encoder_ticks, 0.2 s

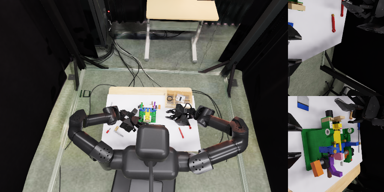R joints -103 -70 140 -115 -61 -6 25, 377 -146 126, 15 81 -57, 98 -20 -1, 36. L joints -75 57 -116 -114 65 -2 -45, 258 26 117, -37 -87 -33, -91 27 32, 35. Camera -88 36 1337, 46 1 -89, 3 -100 1
880,1257,3643,736,1353,1985,2335,36,1198,2699,733,755,2783,2027,1535,35

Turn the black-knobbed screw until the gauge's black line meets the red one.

880,1257,3643,736,1353,1985,2335,36,1261,2756,728,766,2888,2026,1572,35
